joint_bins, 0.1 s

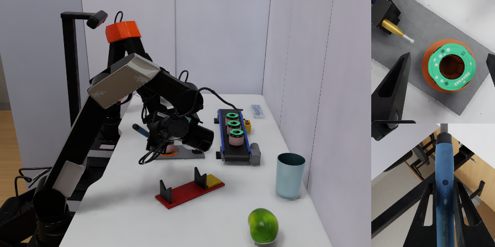R joints 11 116 -87 84 55 -5, 222 -145 120, -43 75 -51, -18 -62 -76, 15. L joints -57 106 -62 2 5 -1, 261 -16 59, 39 -49 -78, -78 -63 1, 70. Camera 354 -1099 573, -3 92 -40, 100 4 0

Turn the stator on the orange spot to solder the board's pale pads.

128 128 128 128 128 128 0 123 129 137 113 142 116 191
